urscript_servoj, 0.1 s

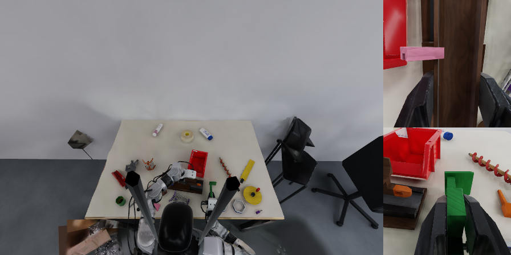R joints -4 -56 40 -34 38 -7 -52, 270 -155 84, 98 -2 -19, -2 -100 5, 12. L joints -98 23 -76 44 -17 35 -73, 348 7 79, -2 -24 -97, -100 8 0, 37. Camera -49 -47 1061, 65 3 -76, 6 -100 1
servoj([-0.0621, -0.9722, 0.6913, -0.5874, 0.6664, -0.1213, -0.9019]) # right
rq_move(218) # right
servoj([-1.7153, 0.3998, -1.3259, 0.7683, -0.2955, 0.6178, -1.2733]) # left
rq_move(141) # left

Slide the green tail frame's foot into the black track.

servoj([-0.0522, -0.9533, 0.6996, -0.5770, 0.6651, -0.1539, -0.8898]) # right
rq_move(255) # right
rq_move(255) # left
